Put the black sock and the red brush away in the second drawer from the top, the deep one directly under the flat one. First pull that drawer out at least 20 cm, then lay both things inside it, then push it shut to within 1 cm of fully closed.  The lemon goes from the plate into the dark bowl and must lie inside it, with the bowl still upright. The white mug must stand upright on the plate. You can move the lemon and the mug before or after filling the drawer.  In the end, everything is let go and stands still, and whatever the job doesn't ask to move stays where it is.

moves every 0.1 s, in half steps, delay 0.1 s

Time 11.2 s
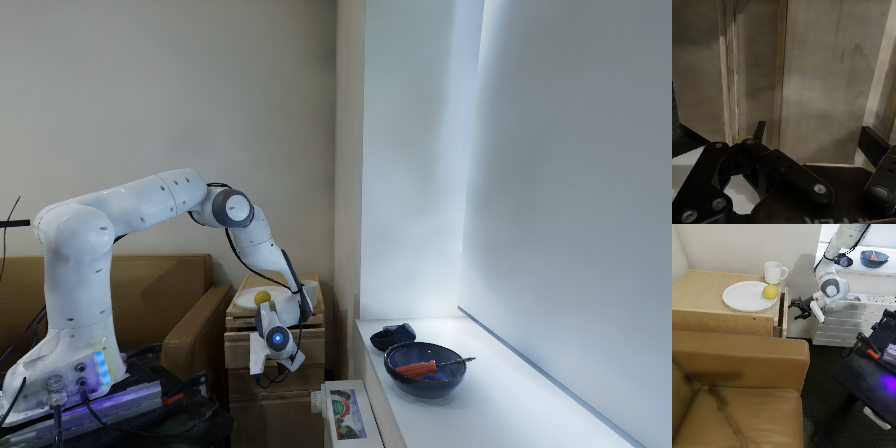C507 R450668550490559580492419558090e420520480

R521544311484502500500
R521544313484502500500
R520544317484502500500
R520544319484502500500
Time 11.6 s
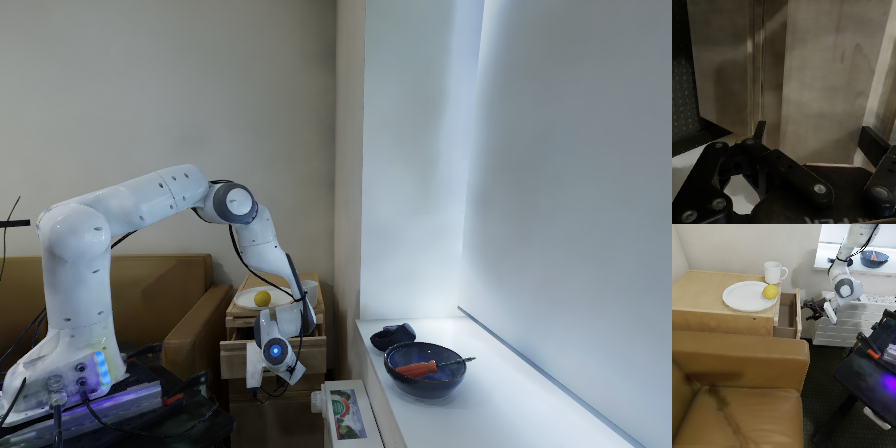C507 R452668532491559580492419558090e424516475

R518544321484502502500
R518546323484502502500
R517546333484502502500
R516546345486502503500
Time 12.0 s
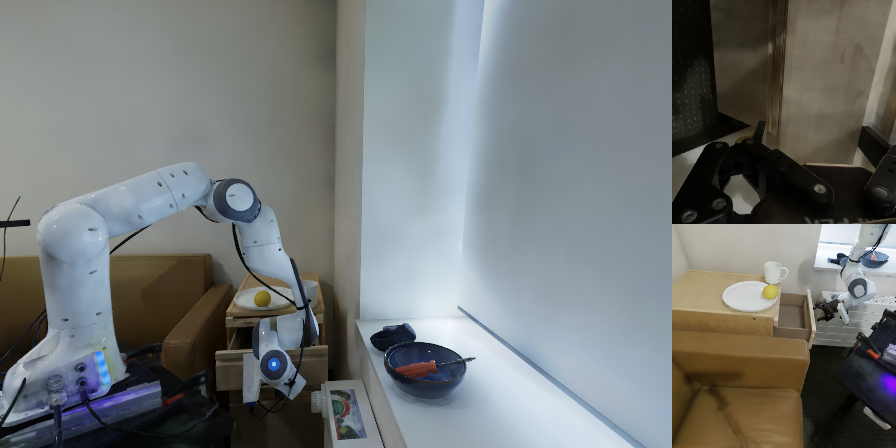C507 R454668515491559580492419559090e429515470

R513546367486502503500
R512546385486502501500
R509546410484502500500
R505546428484502502500
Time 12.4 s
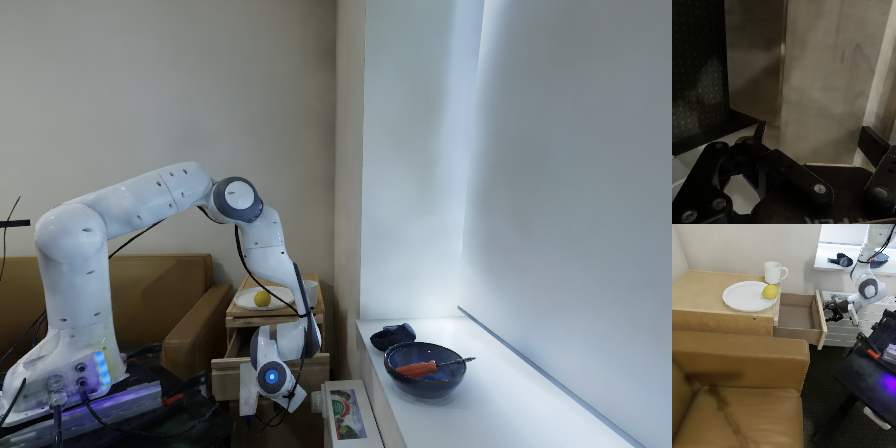C507 R456668503491559580492419558090e432514465

R504546440484502502500
R504546444486500503500
R504546444486500503500
R504546444486500503500
R504546444486500503500
R504546444486500503500
R502524458486500503500
R501504474486500503500
R502482462486500503500
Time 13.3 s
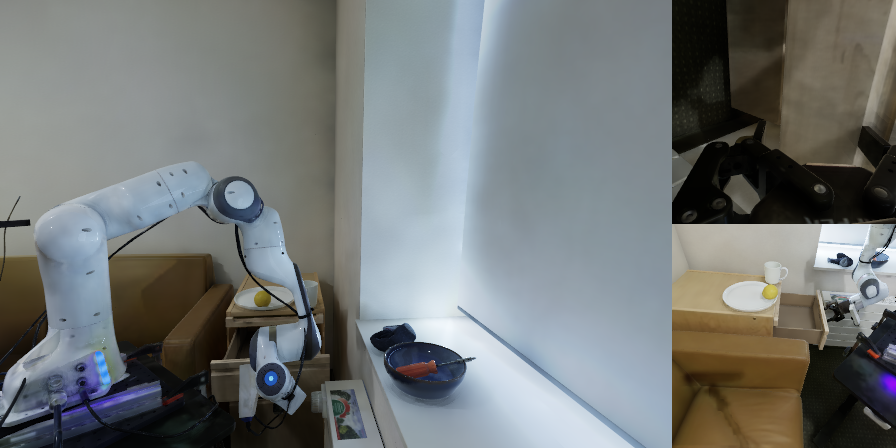C507 R456668502491559580492419559090e432514465

R503460452486500503500
R506428442481502504500
R502396442479500508500
R494350455471500513494
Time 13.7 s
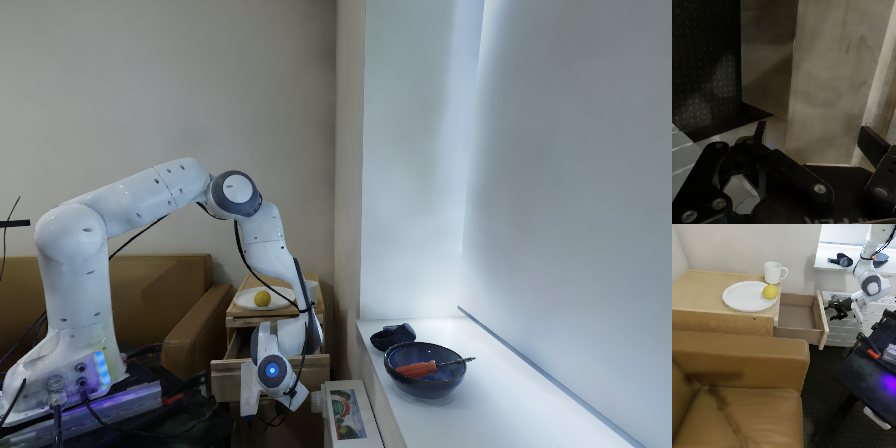C507 R459665497493565576490424564090e430509465

R491314469464498516494
R490288477458498518493
R488274477454500517500
R500280462454502517500
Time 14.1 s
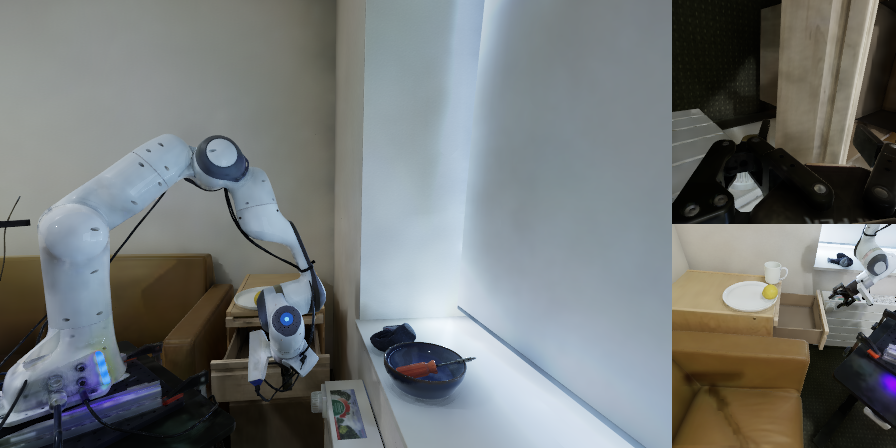C507 R464644492489578562490437577082e421489465

R509290447454504515500
R532316425459508510500
R549338408463512504500
R569372394468516497493
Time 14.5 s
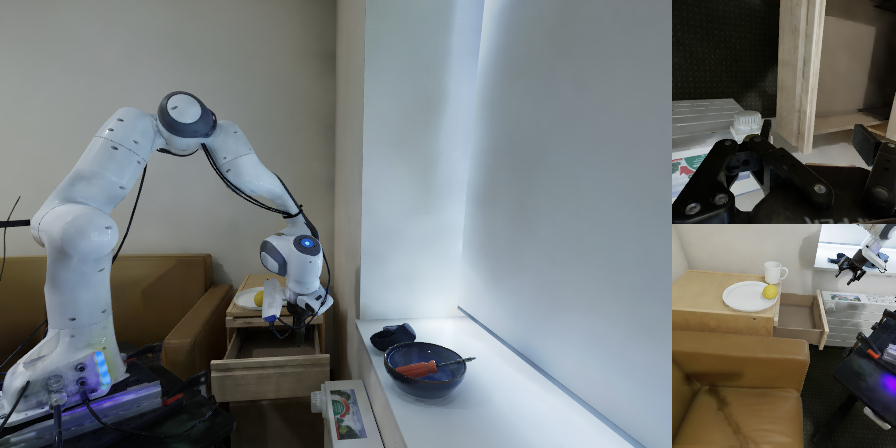C507 R473615487487590542491457590081e405467459

R584398386471518491493
R598428381473520489493
R610448382473520487500
R620462381471518487500
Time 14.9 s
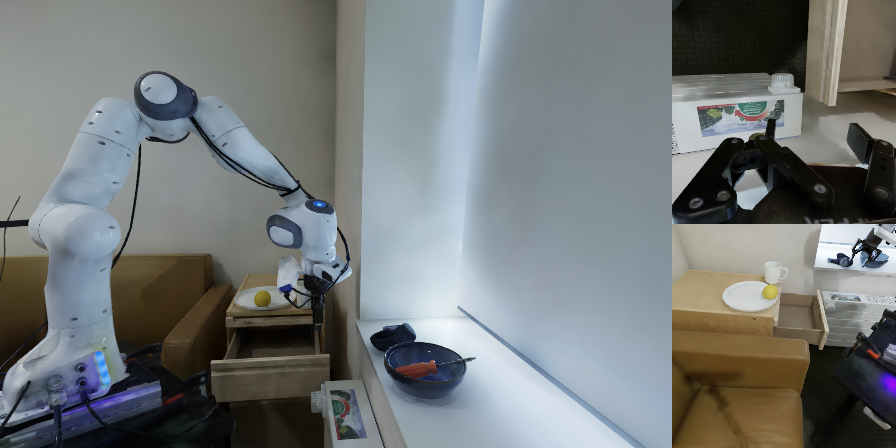C507 R490598471498595530494470595073e401461452

R629474380471518487500
R635482375469518487495
R641486374469518485495
R644488372469518485494
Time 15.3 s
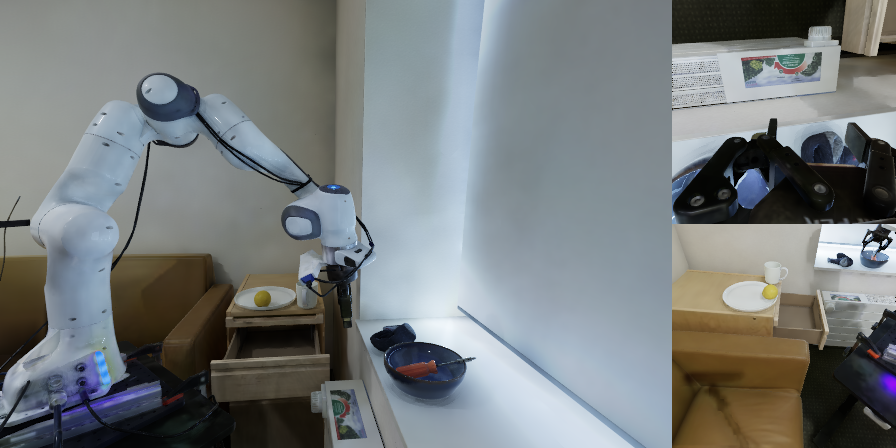C507 R511591455512598519498481598069e405463452

R646490372469520485500
R635502381471518489500
R624512390475516493500
R591532417482512498500
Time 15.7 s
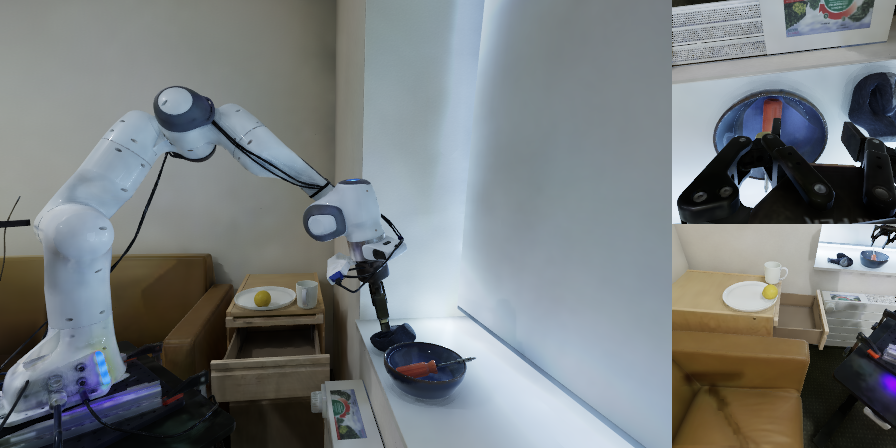C507 R533587439524597506503493600064e414471454

R565546438488510503500
R534544461493508505500
R514532477495508506500
R504518484499508506500
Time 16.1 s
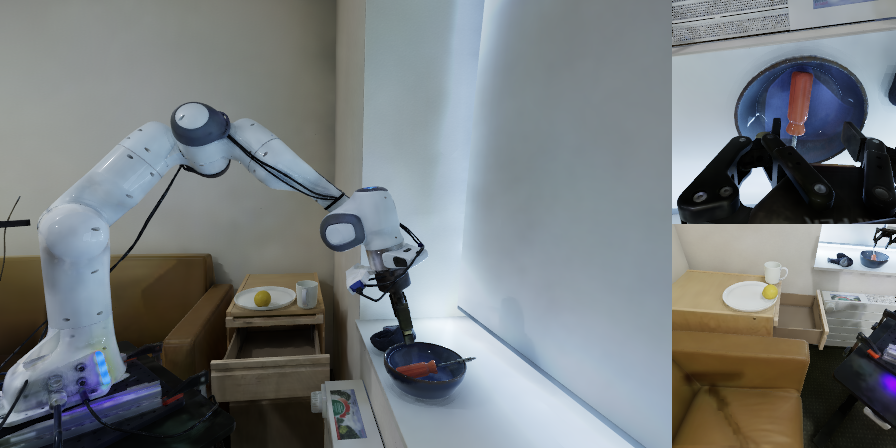C507 R543591432526597499505499600064e421479454

R497508486499508506500
R495504485501508506500
R494504483501508506500
R491506485499506506500
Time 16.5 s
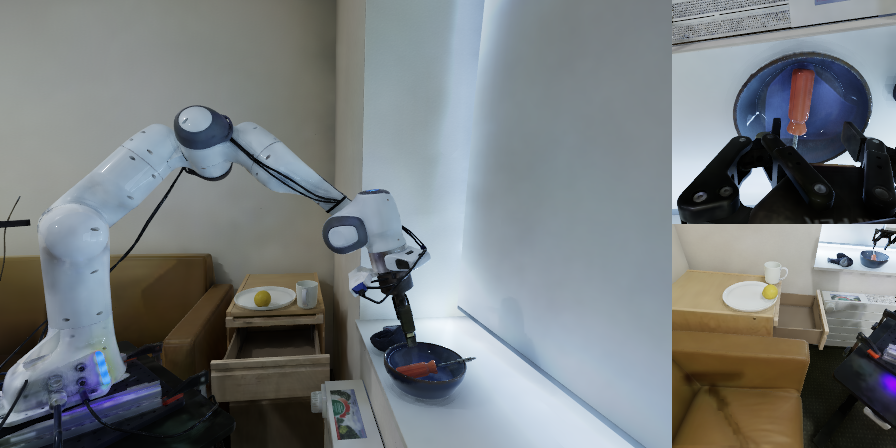C507 R544592432526596499506500600064e423480455

R491506489499502506500
R492504497
R494502501
R496500502
